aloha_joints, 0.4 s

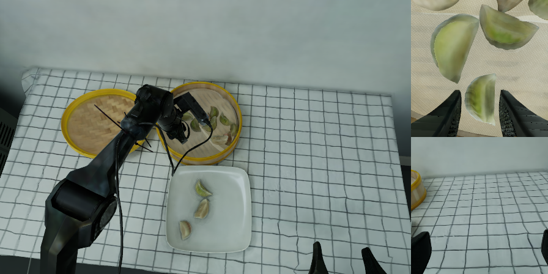R joints -1 -1 4 -1 17 4, 180 -288 155, 96 1 -26, 0 -100 -6, 99. L joints -18 135 -116 -3 66 32, 480 124 52, 14 -5 -99, -76 -64 -7, 31. Camera 169 0 773, 38 4 -93, 9 -100 -1
[-0.322, 2.349, -2.027, -0.060, 1.153, 0.564, 0.32, -0.026, -0.014, 0.062, -0.017, 0.290, 0.077, 1.00]

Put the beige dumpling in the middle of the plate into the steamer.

[-0.323, 2.332, -2.034, -0.056, 1.163, 0.555, 0.30, -0.026, -0.014, 0.062, -0.017, 0.290, 0.077, 1.00]
